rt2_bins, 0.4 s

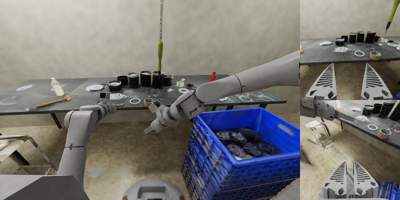R 242 37 95, 42 45 -79, 73 -68 0, 29. L 436 278 144, 91 0 -42, 0 -100 -1, 119. Base. Camera -232 24 567, 87 0 -50, 0 -100 -1

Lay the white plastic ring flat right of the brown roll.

0 128 128 128 128 128 128 193 128 128 128 128 128 128 3 144 133 128
